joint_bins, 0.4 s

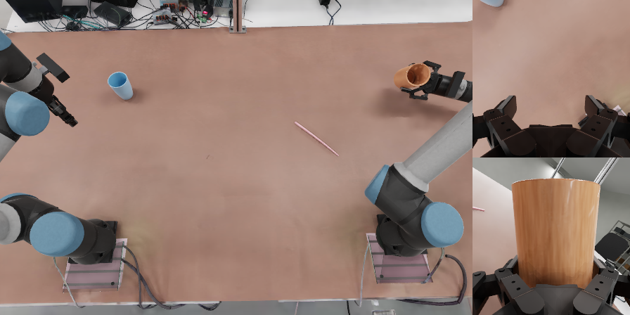R joints -228 -47 90 -48 -26 152, 584 -647 121, 37 93 -4, 79 -29 55, 81. L joints -204 -116 117 -90 -91 19, 328 530 323, -1 -1 -100, -68 -74 1, 85. Camera -117 26 1033, 38 0 -92, -2 -100 -1

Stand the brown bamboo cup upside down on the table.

128 128 128 127 128 128 122 128 128 128 128 128 128 255
